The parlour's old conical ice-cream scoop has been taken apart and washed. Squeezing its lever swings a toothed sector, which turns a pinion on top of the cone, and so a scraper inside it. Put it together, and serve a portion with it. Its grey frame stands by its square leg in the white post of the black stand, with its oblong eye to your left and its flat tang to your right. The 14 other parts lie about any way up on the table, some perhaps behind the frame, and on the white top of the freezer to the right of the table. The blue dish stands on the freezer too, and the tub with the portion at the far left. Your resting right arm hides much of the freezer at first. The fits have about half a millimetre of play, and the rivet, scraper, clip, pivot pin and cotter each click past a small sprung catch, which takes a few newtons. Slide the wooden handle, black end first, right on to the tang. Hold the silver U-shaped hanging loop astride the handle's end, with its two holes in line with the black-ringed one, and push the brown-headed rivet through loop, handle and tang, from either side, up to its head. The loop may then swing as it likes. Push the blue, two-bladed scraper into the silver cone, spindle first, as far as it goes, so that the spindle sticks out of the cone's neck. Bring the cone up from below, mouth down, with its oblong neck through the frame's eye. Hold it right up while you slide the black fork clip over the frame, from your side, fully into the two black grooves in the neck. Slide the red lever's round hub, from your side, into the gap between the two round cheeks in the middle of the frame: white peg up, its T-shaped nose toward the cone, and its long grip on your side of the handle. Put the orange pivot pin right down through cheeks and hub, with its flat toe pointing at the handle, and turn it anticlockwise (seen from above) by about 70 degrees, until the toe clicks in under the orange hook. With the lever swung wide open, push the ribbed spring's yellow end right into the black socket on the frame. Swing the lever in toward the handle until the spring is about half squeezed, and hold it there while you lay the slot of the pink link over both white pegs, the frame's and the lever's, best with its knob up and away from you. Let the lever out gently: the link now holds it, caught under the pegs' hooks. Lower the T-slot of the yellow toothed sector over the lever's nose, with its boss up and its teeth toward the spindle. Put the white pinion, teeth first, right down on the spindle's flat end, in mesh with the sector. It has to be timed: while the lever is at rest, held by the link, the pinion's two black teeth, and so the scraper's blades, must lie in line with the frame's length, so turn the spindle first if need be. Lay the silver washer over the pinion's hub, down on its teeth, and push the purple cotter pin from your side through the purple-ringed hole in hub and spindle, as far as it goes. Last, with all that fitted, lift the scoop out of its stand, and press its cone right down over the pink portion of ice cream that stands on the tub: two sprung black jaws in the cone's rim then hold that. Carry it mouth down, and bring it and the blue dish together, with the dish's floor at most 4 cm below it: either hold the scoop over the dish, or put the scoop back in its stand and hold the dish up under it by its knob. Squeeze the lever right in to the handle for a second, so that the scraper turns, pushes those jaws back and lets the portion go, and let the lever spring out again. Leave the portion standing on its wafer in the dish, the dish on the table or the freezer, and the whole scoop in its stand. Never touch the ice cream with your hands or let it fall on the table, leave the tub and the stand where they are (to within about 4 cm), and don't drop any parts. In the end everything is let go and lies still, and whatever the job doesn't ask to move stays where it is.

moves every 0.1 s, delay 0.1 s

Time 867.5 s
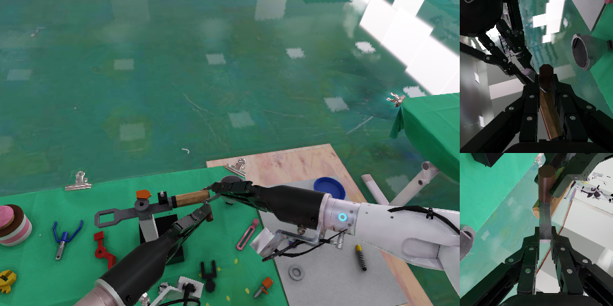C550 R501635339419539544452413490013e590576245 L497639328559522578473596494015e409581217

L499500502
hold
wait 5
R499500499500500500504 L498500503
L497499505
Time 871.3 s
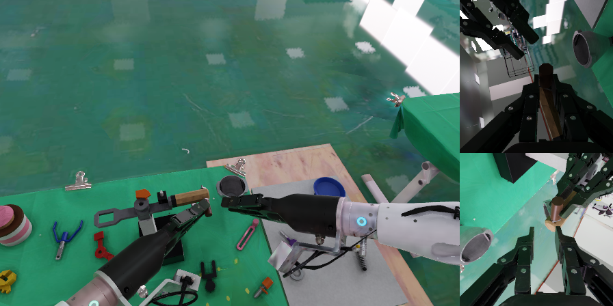C550 R507638329423553536440421488025e600569242 L496639331559522578473596494020e409579221

R505520490502493483540 L498501484
R505523491503493483540 L491501475
R505525491503492483540 L487499471
R505528502504494484530 L492501479
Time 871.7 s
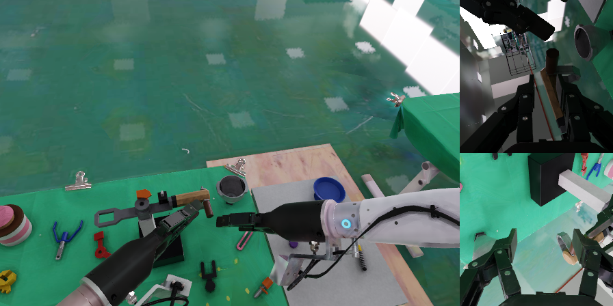C550 R509648322435571528424438480073e600563247 L491636327558521579472596495027e405578218

R501529513506495485517 L501503489
R498519514505497490505 L507502494e500497504
R498515519506499491500 L507503494e501497505
R504518527508500489500 L508503494
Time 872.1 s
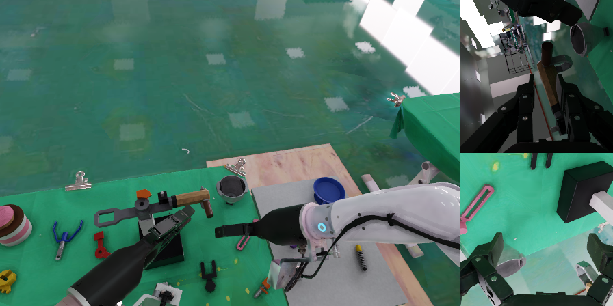C550 R512660325449581529415455474096e595563252 L488636324558522579472596494027e402576215

R500513523508499491500 L508503494
R500507528508501492500 L505502495
R503504535510503491500 L503501497
R500501532509502493500 L501502498
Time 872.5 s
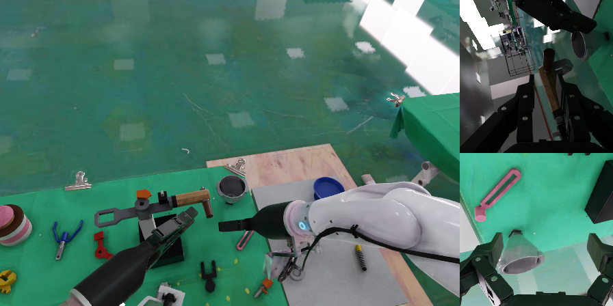C550 R515667333460584536409469472096e589565256 L490636323559522578472596494027e402576216

R497496531509502493500
R499491536509504493500
R496488536510503493500
R494486532509504494500
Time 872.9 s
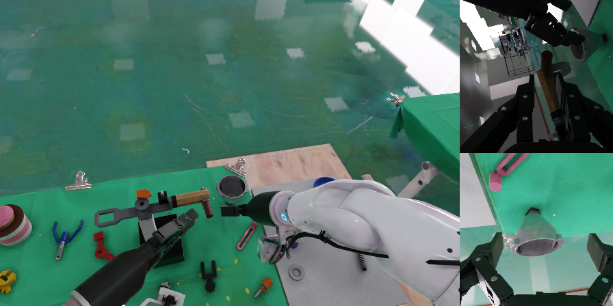C550 R518667348474583550404485475096e581568259 L490637322559522578472596494027e402576216

R491486527508504494500
R489485524507503495500
R489486519506503497500
R491494515505502499500
